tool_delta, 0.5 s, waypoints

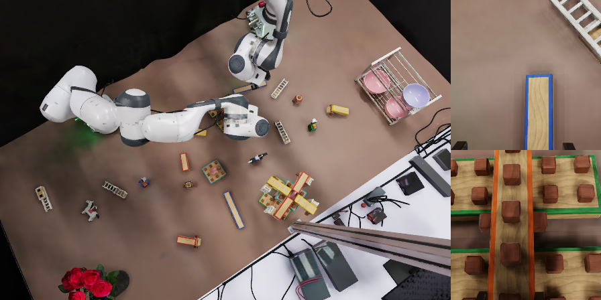R 39 1284 454, -30 87 40, 81 1 59, 32. L 144 1209 658, 30 90 31, 29 22 -93, 65. Camera 1329, 0 97 23, 100 0 0

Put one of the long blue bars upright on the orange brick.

R500500500500500500468 L456501514485510492499
